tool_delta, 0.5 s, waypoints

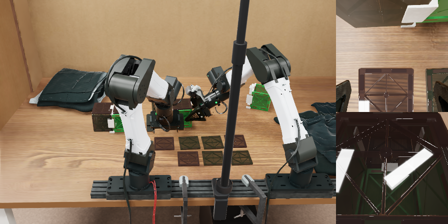R 75 821 1250, -84 54 -6, -8 -1 100, 78. L -9 813 1126, 3 90 43, 100 -4 2, 86. Camera 862, 0 54 84, 100 0 0

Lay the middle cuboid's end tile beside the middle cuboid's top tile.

R499501498500501500490 L604470467500507498496
